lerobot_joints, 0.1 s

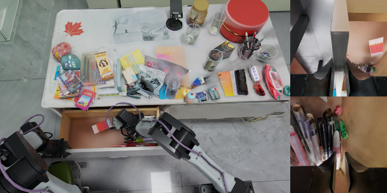R joints 49 156 91 -1 19 -48, 384 59 294, 51 8 -86, 86 4 51, 15. L joints 39 113 46 -23 0 -50, 212 395 395, 0 -1 -100, 100 -3 0, 17. Camera 56 51 1362, 39 -2 -92, -6 -100 0
{"right_j1.pos": 48.9, "right_j2.pos": 156.1, "right_j3.pos": 91.4, "right_j4.pos": -1.0, "right_j5.pos": 19.4, "right_j6.pos": -48.5, "right_grip.pos": 17, "left_j1.pos": 38.6, "left_j2.pos": 112.6, "left_j3.pos": 45.7, "left_j4.pos": -23.1, "left_j5.pos": 0.3, "left_j6.pos": -49.7, "left_grip.pos": 20}

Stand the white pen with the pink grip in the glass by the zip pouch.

{"right_j1.pos": 48.8, "right_j2.pos": 156.8, "right_j3.pos": 91.7, "right_j4.pos": -0.7, "right_j5.pos": 18.8, "right_j6.pos": -50.0, "right_grip.pos": 17, "left_j1.pos": 38.8, "left_j2.pos": 112.4, "left_j3.pos": 45.7, "left_j4.pos": -23.7, "left_j5.pos": 0.2, "left_j6.pos": -49.4, "left_grip.pos": 0}
